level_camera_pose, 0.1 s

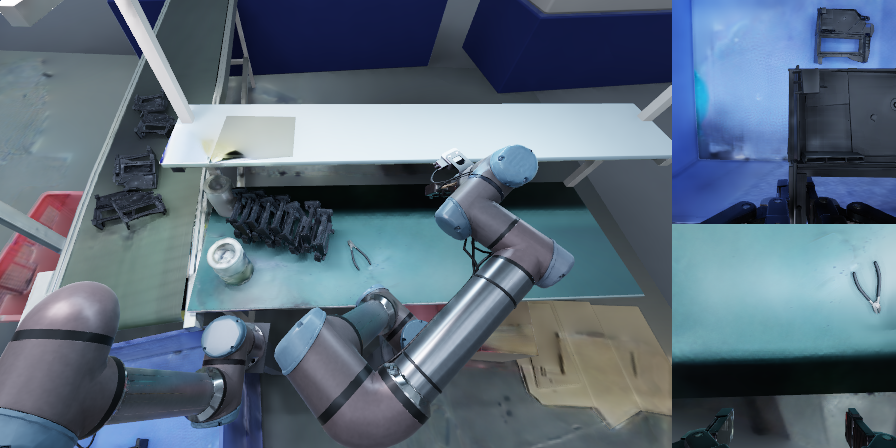R 338 613 490, 3 88 48, -100 1 4, 88. L -750 1021 17, -1 99 12, -98 1 -19, 15. Camera 1032, 2 85 53, 100 -2 0
R584653373503588548400501504088 L313755254499599512402501481015

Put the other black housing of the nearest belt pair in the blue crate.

L304764252499599512402501481000
